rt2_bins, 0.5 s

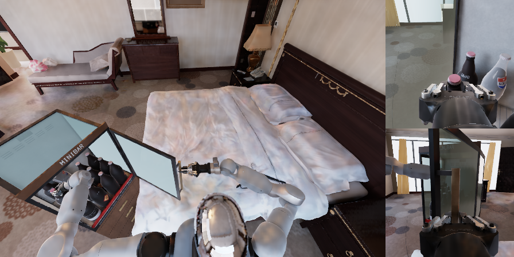R 389 151 419, -2 99 -14, 100 2 0, 17. L 287 932 314, -2 84 -54, 100 2 0, 31. Camera -68 73 1261, 70 0 -72, 1 -100 1

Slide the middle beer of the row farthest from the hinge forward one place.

0 128 128 128 128 128 128 255 116 94 128 127 128 114 255
